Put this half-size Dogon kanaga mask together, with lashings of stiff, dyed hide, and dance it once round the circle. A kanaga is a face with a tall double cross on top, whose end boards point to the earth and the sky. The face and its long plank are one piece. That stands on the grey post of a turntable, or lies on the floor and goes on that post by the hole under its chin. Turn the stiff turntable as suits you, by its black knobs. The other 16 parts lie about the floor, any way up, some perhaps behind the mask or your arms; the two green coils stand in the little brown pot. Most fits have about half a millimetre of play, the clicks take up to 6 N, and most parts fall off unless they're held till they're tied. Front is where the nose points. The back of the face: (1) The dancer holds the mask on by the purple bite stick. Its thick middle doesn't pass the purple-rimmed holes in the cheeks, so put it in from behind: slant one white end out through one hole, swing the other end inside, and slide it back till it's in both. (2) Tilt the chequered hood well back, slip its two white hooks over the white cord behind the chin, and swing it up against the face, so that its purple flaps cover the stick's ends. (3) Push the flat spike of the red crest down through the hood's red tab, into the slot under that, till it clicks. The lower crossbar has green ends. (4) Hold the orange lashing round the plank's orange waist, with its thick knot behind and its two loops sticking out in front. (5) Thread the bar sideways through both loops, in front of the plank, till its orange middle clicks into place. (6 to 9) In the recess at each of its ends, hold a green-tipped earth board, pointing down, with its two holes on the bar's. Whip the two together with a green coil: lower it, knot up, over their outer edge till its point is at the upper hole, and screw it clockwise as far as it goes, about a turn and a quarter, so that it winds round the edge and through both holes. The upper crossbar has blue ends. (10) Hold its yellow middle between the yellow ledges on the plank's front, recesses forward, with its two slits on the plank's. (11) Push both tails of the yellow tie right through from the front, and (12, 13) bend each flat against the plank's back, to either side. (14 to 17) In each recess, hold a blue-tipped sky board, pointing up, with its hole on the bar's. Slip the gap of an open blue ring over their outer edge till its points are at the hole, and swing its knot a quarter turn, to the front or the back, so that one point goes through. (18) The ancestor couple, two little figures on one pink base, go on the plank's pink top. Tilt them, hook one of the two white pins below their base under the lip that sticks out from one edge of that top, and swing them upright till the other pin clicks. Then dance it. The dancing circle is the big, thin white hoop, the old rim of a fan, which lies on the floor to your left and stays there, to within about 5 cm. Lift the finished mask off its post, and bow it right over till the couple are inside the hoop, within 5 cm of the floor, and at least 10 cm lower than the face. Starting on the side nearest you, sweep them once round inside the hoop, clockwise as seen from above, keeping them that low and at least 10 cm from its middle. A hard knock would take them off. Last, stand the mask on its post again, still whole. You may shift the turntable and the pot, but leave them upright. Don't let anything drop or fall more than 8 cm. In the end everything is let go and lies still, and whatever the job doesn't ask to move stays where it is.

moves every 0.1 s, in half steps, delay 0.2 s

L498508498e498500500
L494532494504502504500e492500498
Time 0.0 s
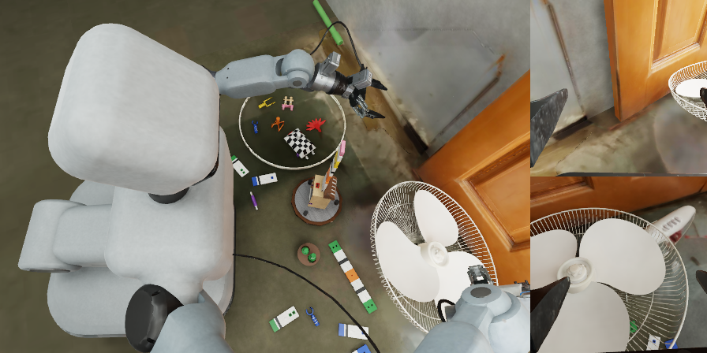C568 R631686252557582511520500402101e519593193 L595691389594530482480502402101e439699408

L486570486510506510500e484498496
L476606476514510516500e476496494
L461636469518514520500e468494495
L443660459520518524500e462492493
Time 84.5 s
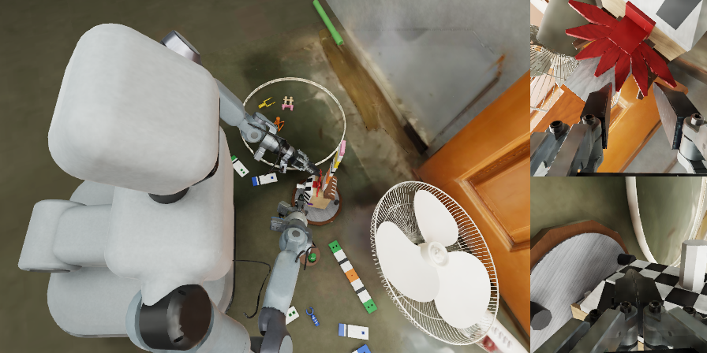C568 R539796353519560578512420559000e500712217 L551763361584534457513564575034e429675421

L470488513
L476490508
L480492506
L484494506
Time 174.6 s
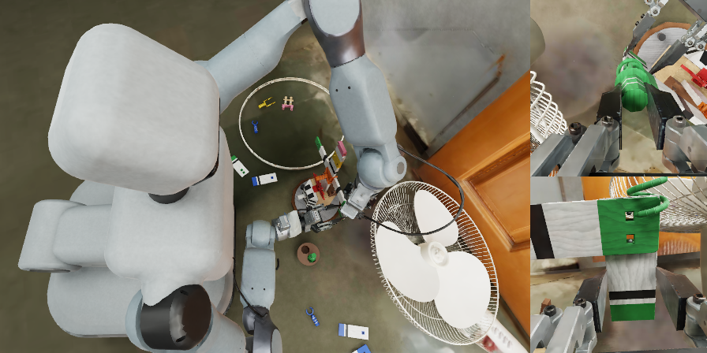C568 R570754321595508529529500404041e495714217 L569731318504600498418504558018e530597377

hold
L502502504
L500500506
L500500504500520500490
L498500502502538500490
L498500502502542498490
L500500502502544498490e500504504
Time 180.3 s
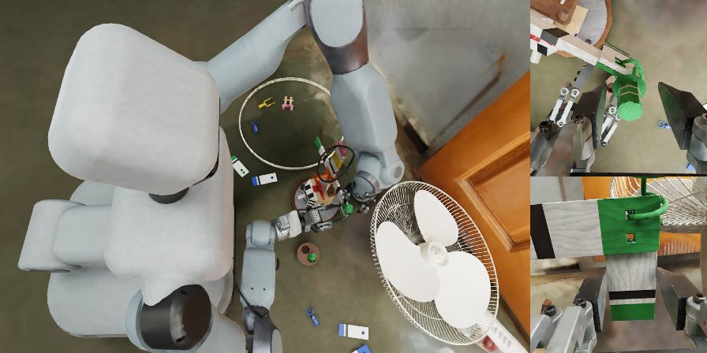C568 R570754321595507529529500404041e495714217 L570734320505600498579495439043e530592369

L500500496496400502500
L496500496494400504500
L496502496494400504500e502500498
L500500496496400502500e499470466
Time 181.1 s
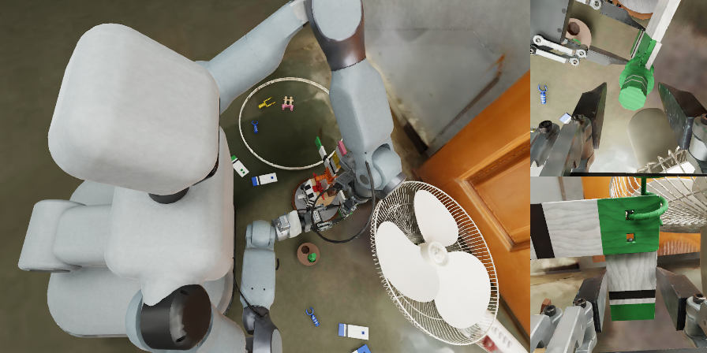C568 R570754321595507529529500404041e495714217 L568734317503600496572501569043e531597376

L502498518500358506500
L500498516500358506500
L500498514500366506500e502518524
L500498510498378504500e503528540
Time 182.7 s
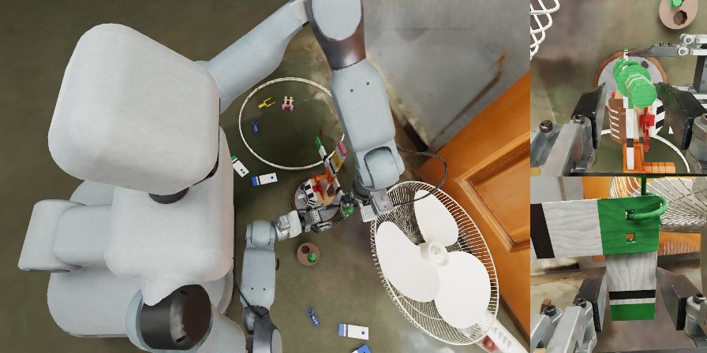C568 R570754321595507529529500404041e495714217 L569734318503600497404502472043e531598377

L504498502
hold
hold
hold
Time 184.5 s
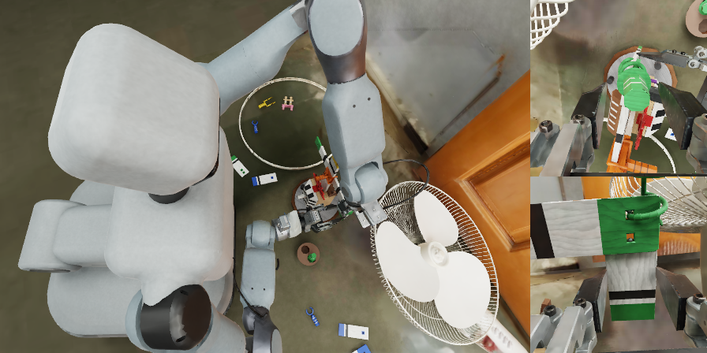C568 R570754321595507529529500404041e495714217 L570734318516598508413518455043e530589362

L498500500500500500460
L500500500500500500469
L500500500500500500483
L500500500500500500483
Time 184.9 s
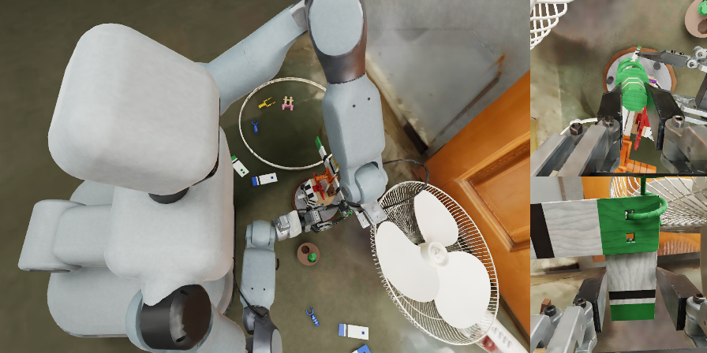C568 R570754321595507529529500404041e495714217 L569734318516598508413518455017e530589362

L500500500500500500483
L502500502494502506490
L502500504488504514490
L504500506486502516490
L504502506488502516490e498496500
L502504504496534510490e498486476
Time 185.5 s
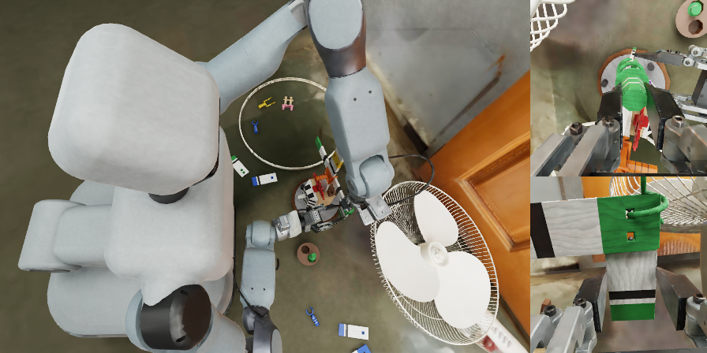C568 R570754321595507529529500404041e495714217 L570733318510599502411510456017e529590365

L502502504502564502490
L500502502504570498490
L500502502504570498490
L500502502504572498490
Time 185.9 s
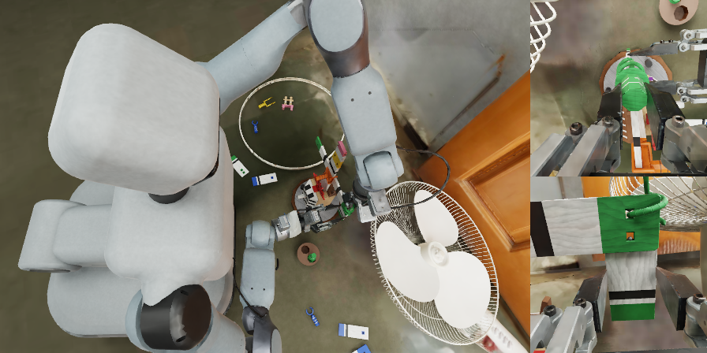C568 R570754321595508529529500404041e495714217 L570734318504600498401504486017e529589364

L502502502504572500490e504510518
L502500502504570500490e507518532
L500504498502568500490
L500504500504570498490
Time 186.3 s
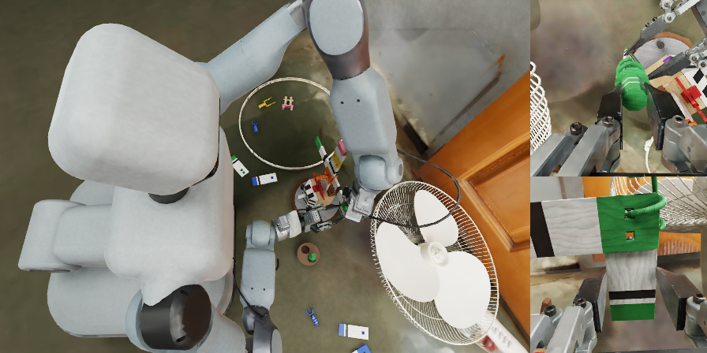C568 R570754321595507529529500404041e495714217 L570734318504600499409504541017e529588362

L500504502504572498490e504512520
L502502502504572498490e507520536
L500504498502570500490
L502502500502570498490
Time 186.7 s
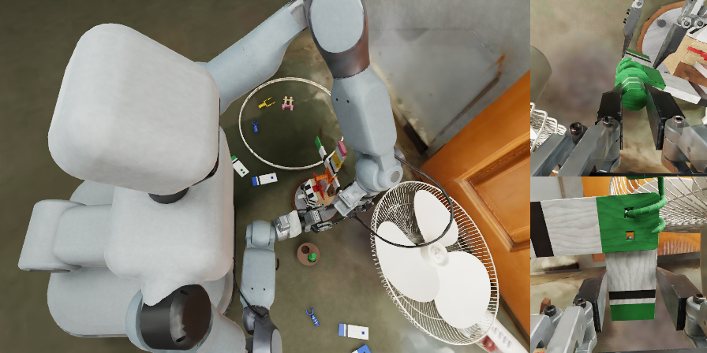C568 R570754321595508529529500404041e495714217 L569734318505600499444503583017e529589364

L502502500502570498490e505518528
L502502502504570498490e507526538
L502504498502570500490
L502504498504572498490
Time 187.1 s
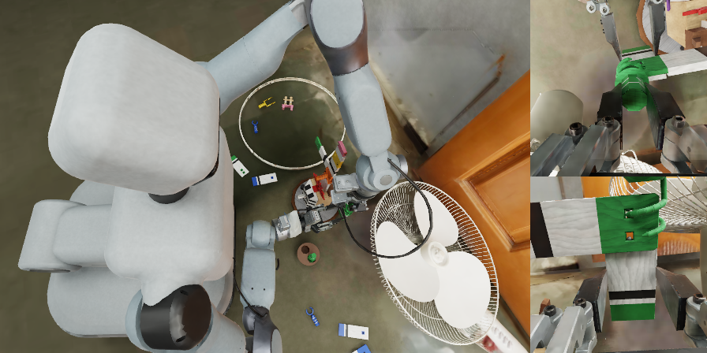C568 R570754321596507529529500404041e495714217 L569734319505600499495501600017e530592368

L502504500504570498490
L502502498502562500490e504522526
L502502498502554500490e502520524
L502502498500552500490
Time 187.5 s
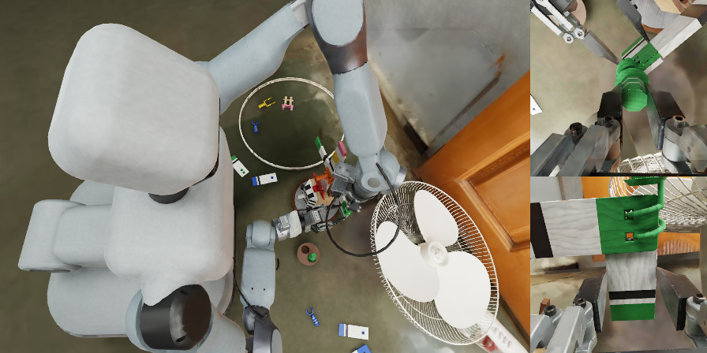C568 R570754321596508529529500404041e495714217 L569735319505600499548498588017e531594372

L502502498502554498490
L502502498502554498490e498484478
L502504498502554498490e497470458
L502502502502554498490
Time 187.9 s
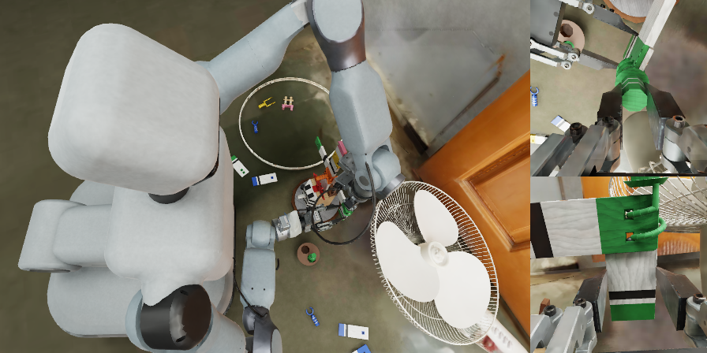C568 R570754321596508529529500404041e495714217 L569735319505600498579497561017e531597375

L504500500502554498490
L504500500502554498490e497480466
L502500498502554498490e497480464
L502500500504554498490
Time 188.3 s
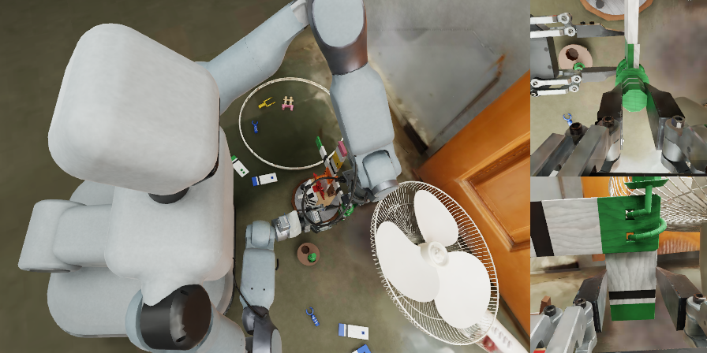C568 R570754321596508529529500404041e495714217 L569736319505600498597496524017e531593369

L502502500504554500490
L502502498502556500490e502506504
L502502498502554500490e502510518
L502502498500552500490
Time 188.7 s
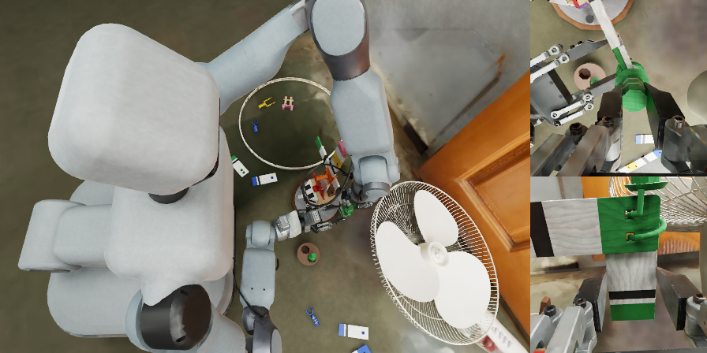C568 R570754321596508529529500404041e495714217 L569736319505600498598495482017e530590363

L500502498502554498490
L500502498502554498490
L500502500502556500490e504512518
L500502500502532500490e504516526
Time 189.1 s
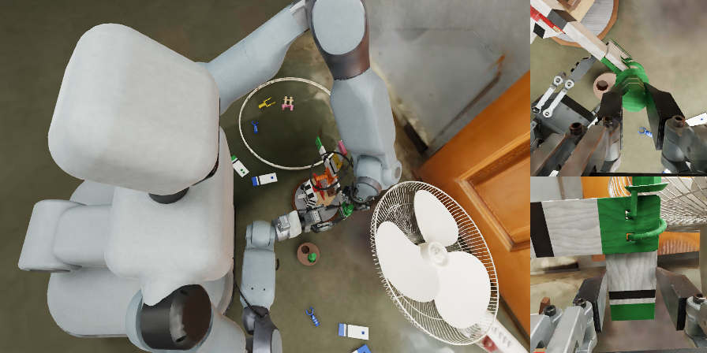C568 R570754321596508529529500404041e495714217 L570736319505600498583495444017e530590364

L500502496
hold
hold
hold
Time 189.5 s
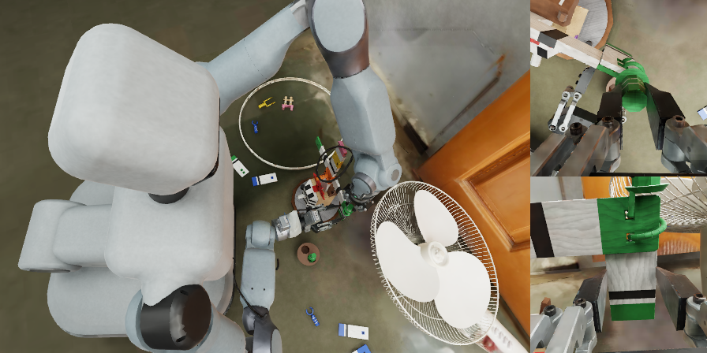C568 R570754321595508529529500404041e495714217 L570736319505600498571495429017e530591366

R500500500500500500518 L500502498500500500517
R500500500500500500518 L500502498500500500517
R500500500500500500515 L500500500500500500514
R500500500500500500505
hold
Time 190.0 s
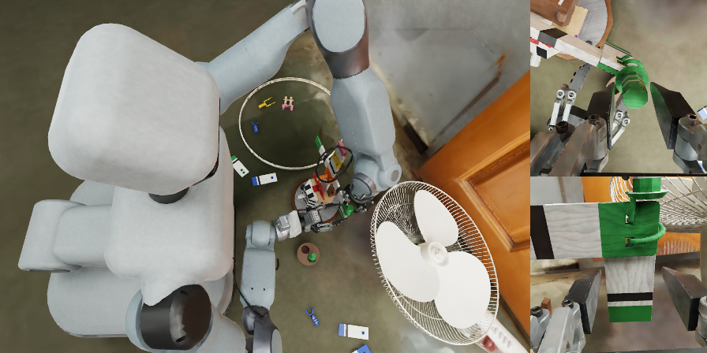C568 R570754321595508529529500404054e495714217 L570736319505600498571495429031e531592366

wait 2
R484498494 L500484500
R468494489 L500466500
R446466483 L498426500e467468537
R432434479e453498453 L494396500e453454545
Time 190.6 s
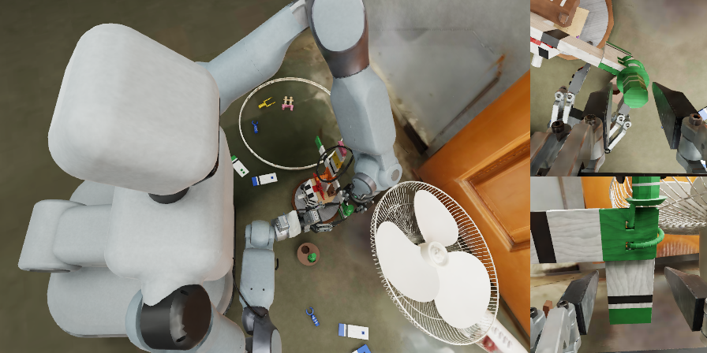C568 R569753321596507529529500404057e494714216 L570734320505600498571495429033e529590367

R454450493e461502469 L500430496
R484486496 L500478494
L492502500
L494502500
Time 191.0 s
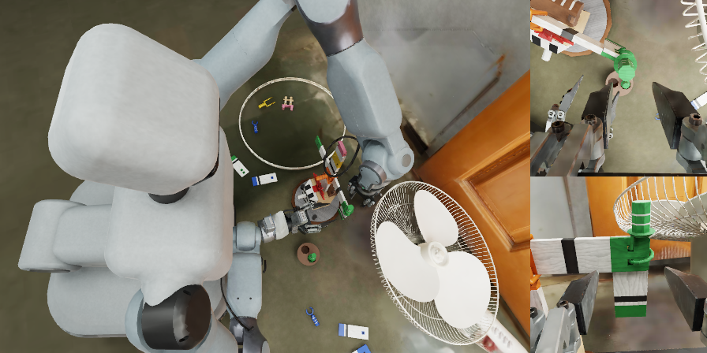C568 R559744318595507529529500404057e488714210 L570720319506600498571494429033e523584372

hold
hold
hold
hold
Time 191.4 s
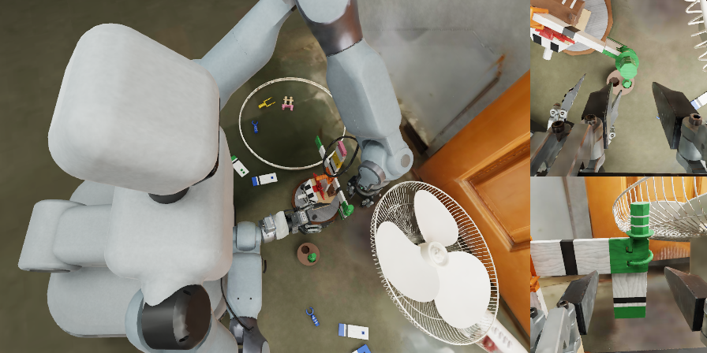C568 R559744318595507529529500404057e488714210 L569720319505600498571495429033e523584372

hold
L464476513500500500525
L428454525500500500525
L421464529502490500516
L425490531506482500500
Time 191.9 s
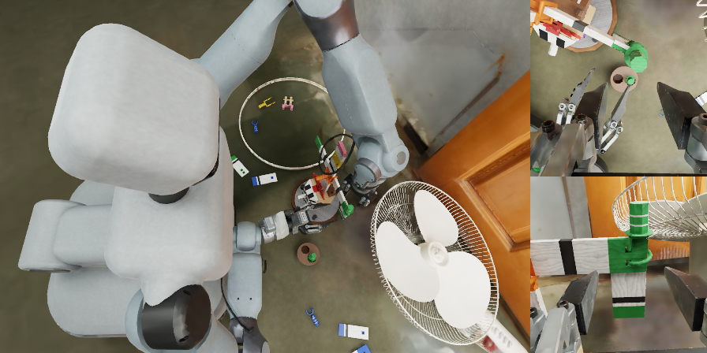C568 R559744318595507529529500404057e488714210 L564717321505600498571495430047e521582374

L444502523506486502500
L450510523506482502500
L447518529508474500500
L448516525508478500500
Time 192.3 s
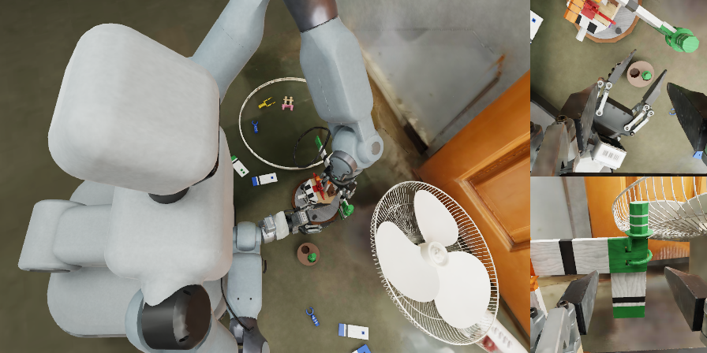C568 R559744318595507529529500404057e488714210 L551715327504600502579498438057e513577379

L450522523508482500500
L448530527508478500500
L441534529506478502500
L443538529506480502500
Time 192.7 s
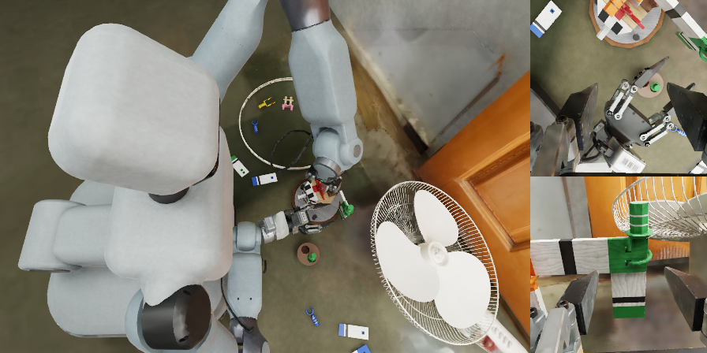C568 R559744318595507529529500404057e488714210 L541719332504600508588500453057e513577380

L445542531508478502500e515498468
L443544531508478502500e519494452
L466524525506490502500
L466528523504490502500
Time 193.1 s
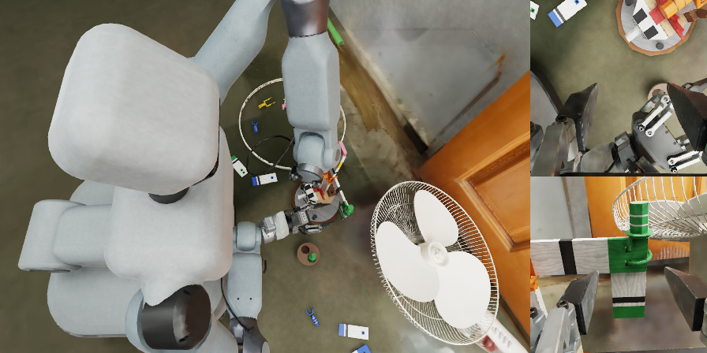C568 R559744318595507529529500404057e488714210 L530727337502599513595502469057e516579378

L462540525506482500500e525514470
L445548531508480504500e533518457
L468528523506490502500
L466530523504490502500
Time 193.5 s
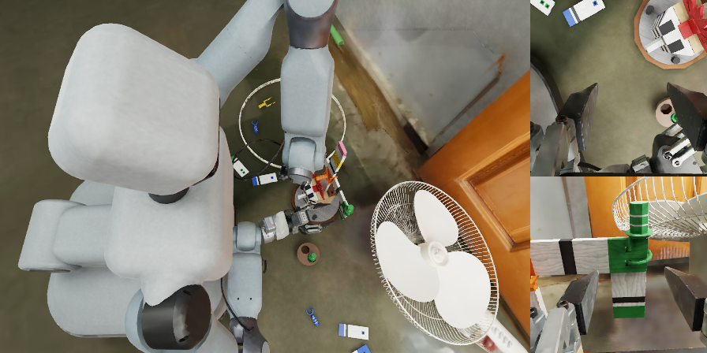C568 R559744318595507529529500404057e488714210 L522734342500599517598504480057e520581373

L462542527506484500500e534530475
L449550531506482502500e541540467
L470530521504490502500
L468532521504490502500
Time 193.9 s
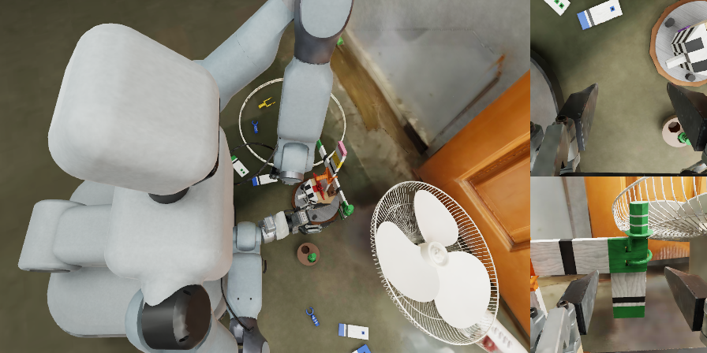C568 R559744318595507529529500404057e488714210 L515742347498598520600504491057e526587369

L466546525506484500500
L451554531506482504500
L470534519504490502500e524540494
L476534518504488500500e522542494
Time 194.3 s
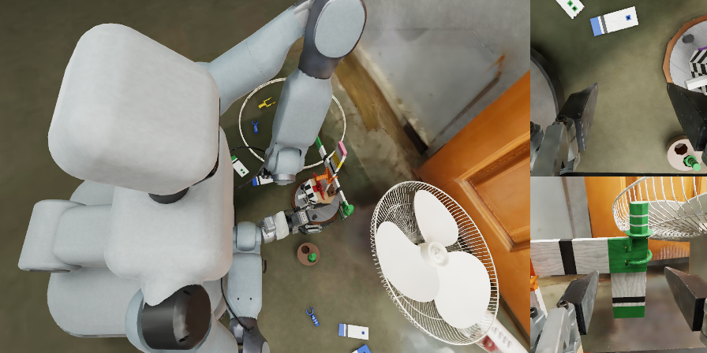C568 R559744318595507529529500404057e488714210 L508750352495597523600505501057e532596368

L472546525506484500500
L459556531506482502500
L476536518502490500500
L476536520504490502500
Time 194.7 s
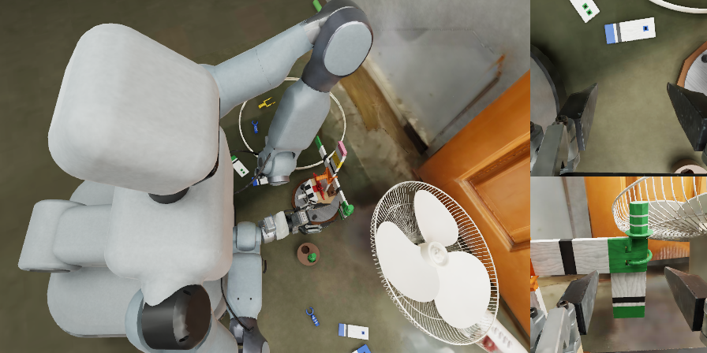C568 R559744318595507529529500404057e488714210 L501758357492596526599505512057e537606368

L474548526506484500500
L465556531506482500500e511580530
L478536520504490500500e503552528
L478538518504488502500
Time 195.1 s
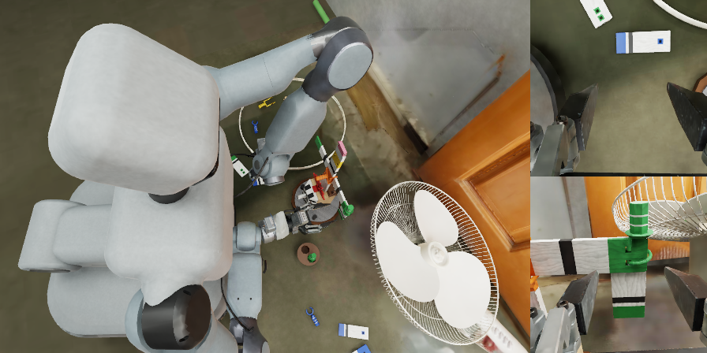C568 R559744318595507529529500404057e488714210 L496767361489595528597505522057e541618370

L476550524504484500500
L469558533506482500500
L480536522504490500500
L484538520504490500500
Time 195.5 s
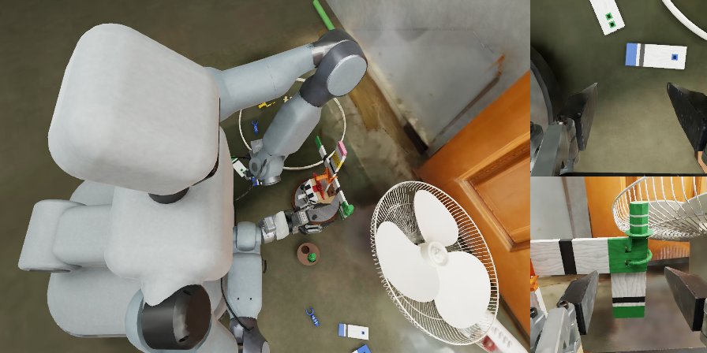C568 R559744318595507529529500404057e488714210 L490776366486595529595504532057e541630375

L480552526506484500500
L471562535506480500500e487568532
L484540522504488500500e487542528
L486538522504488500500
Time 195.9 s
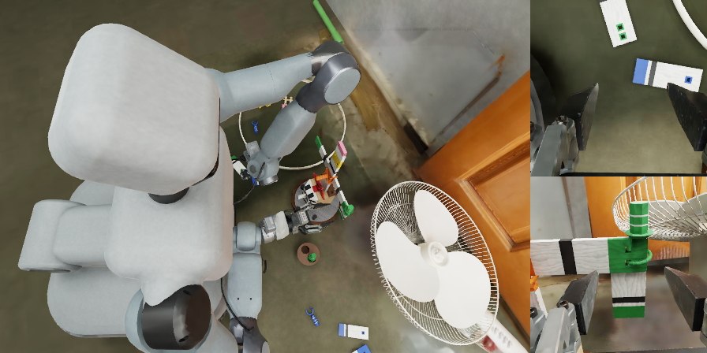C568 R559744318595507529529500404057e488714210 L485785370482593531591504542057e541641378

L484552526506484498500
L477558534506482500500
L486540522504490500500
L492532520504490500500
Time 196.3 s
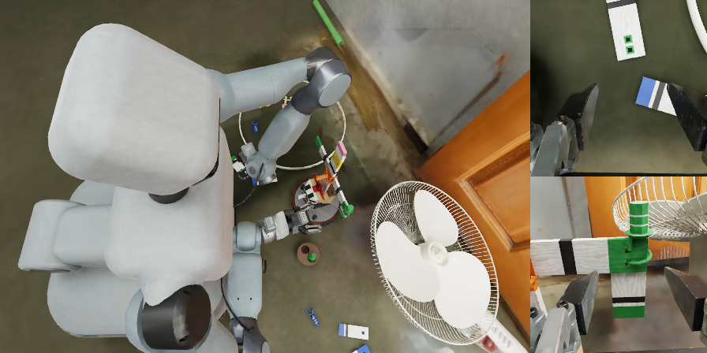C568 R559744318595507529529500404057e488714210 L480794375479592532586502551057e538650383

L492532518504490500500
L494532518504490500500
L496526512502492500500
L498522510502494498500
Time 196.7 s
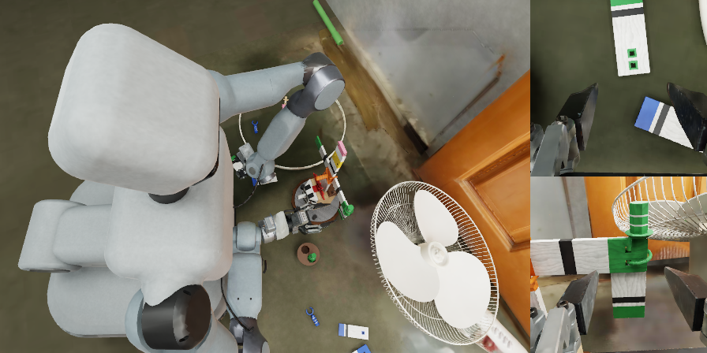C568 R559744318595507529529500404057e488714210 L477801380476591533582501558057e536656384

L498518508
L498514508502496500500
L500514508502494500500
L500514506
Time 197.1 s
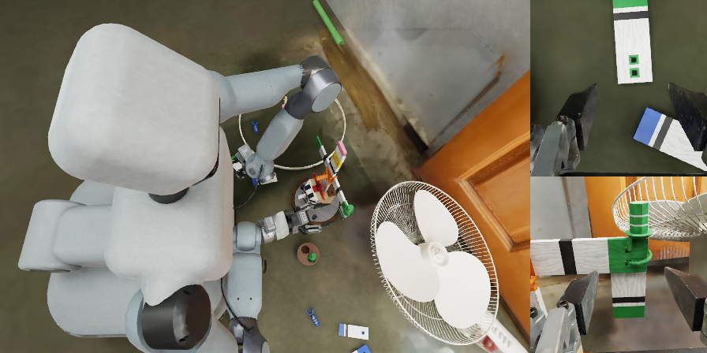C568 R559744318595507529529500404057e488714210 L476805382475591533579500561057e534660385

L498514506500496500500
L500510504
L504504502
L504502500
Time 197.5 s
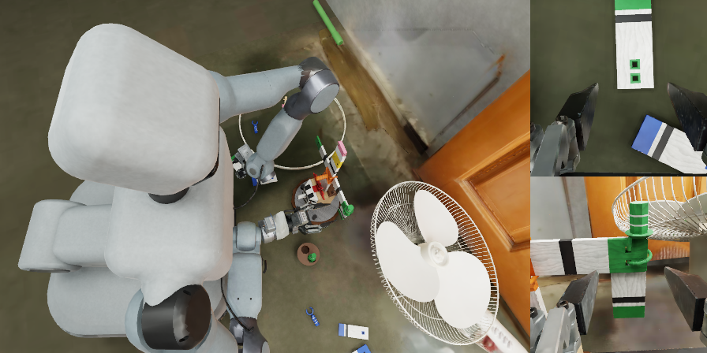C568 R559744318595507529529500404057e488714210 L475807383473591533578500563057e534662386

hold
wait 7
L498506502
L496512504
L496514506
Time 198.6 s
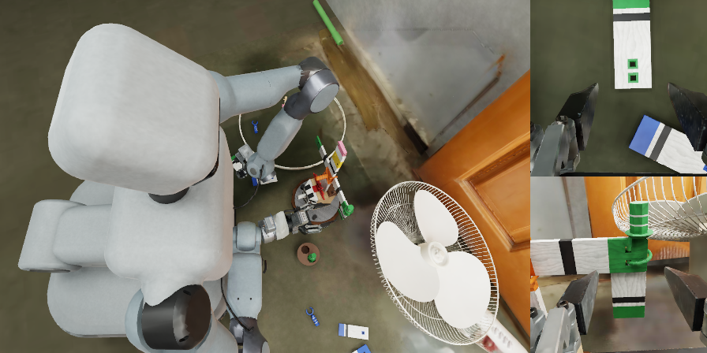C568 R559744318595507529529500404057e488714210 L476808383473591532577500563057e533662386

L498512506
L498512508502498498500
L496514508
L494514508
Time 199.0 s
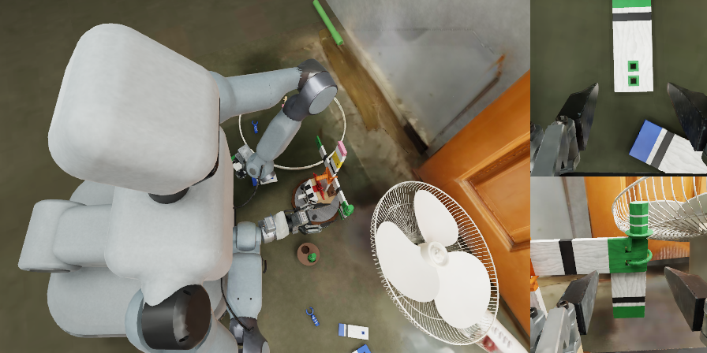C568 R559744318595507529529500404057e488714210 L475810384474591532577500564057e533664386

L498512506
L498510504
L498510504
L498512504
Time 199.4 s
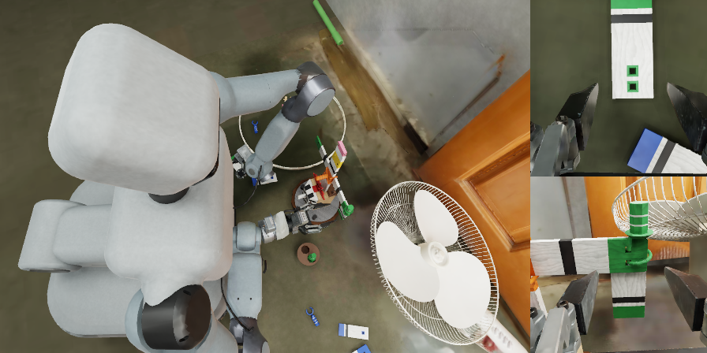C568 R559744318595507529529500404057e488714210 L474813385474591533577499564057e532666386

L498514506
L498514506498498500500
L498514506
L498514508
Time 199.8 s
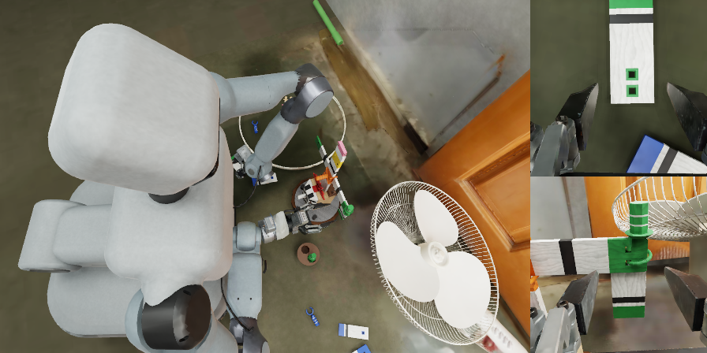C568 R559744318595507529529500404057e488714210 L474815386474591532576499564057e531668386

L496514508
L496508506
L500510504
L500512502
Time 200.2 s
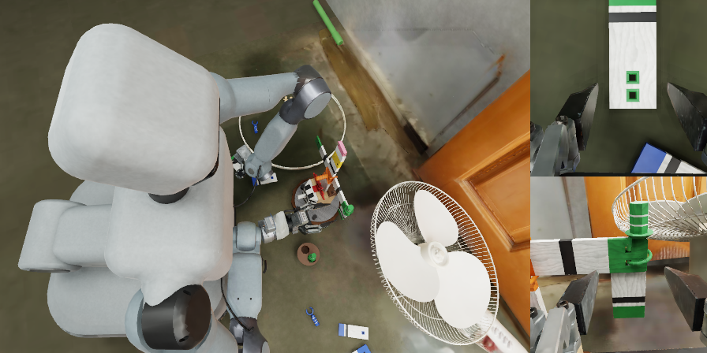C568 R559744318595507529529500404057e488714210 L473818387473591532576500565057e530670387

L500514500
L500512498
L500508498
L502504500
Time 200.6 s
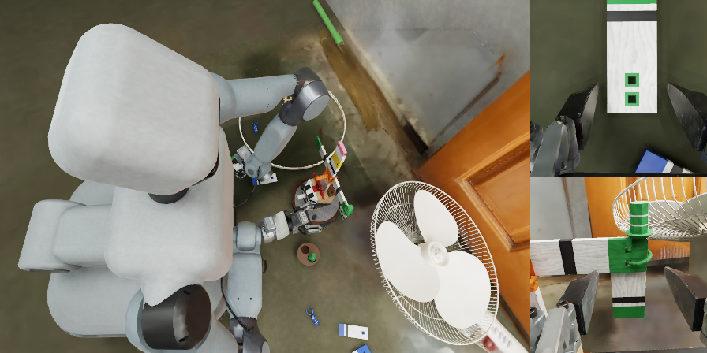C568 R559744318595507529529500404057e488714210 L473820388473591532576500565057e529672386

hold
hold
hold
hold
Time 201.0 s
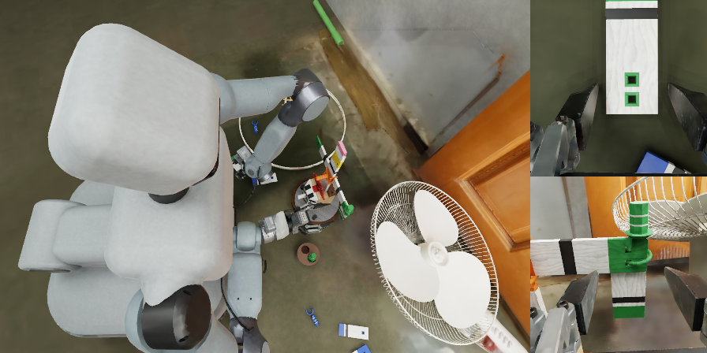C568 R559744318595507529529500404057e488714210 L473821388473591532576500565057e529672386

L500500498500500500460
L500500500500500500460
L500500500500500500460
L500500500500500500460
L500500500500500500460
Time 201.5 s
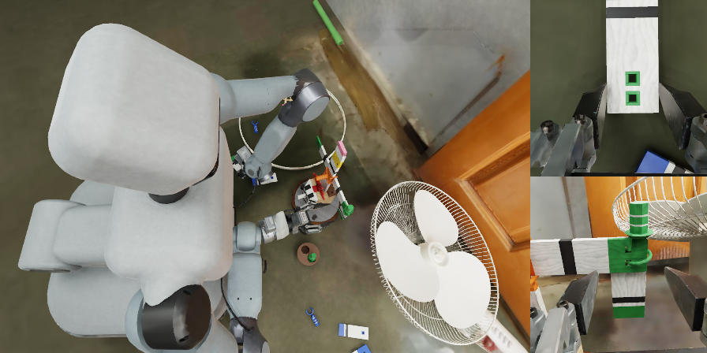C568 R559744318595507529529500404057e488714210 L473821388473591532576500565041e529672386

L498500500500500500460
L500484500
L500470500
L506438494
L510414488
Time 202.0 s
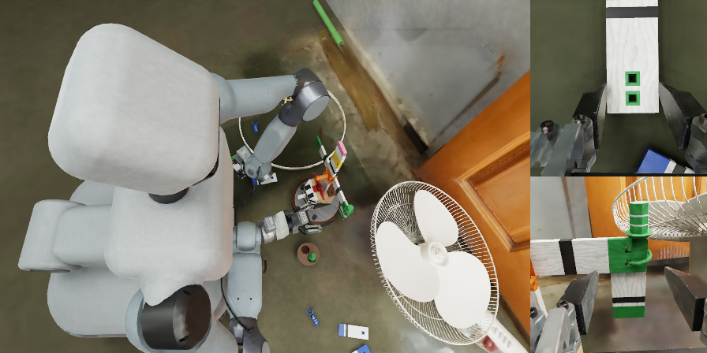C568 R559744318595507529529500404057e488714210 L473819387473591532576500565041e530671386

L506442488
L498480494e508484494
L496496502
hold
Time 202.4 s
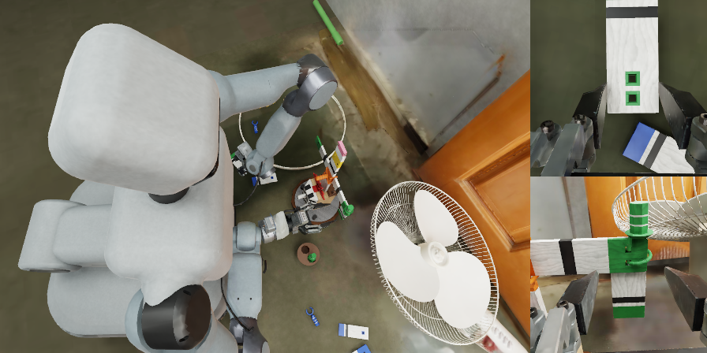C568 R559744318595507529529500404057e488714210 L475808386474591531576500565041e532662388

hold
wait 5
L506488484484498502490
L513474466468496505490
L521464464464496503490
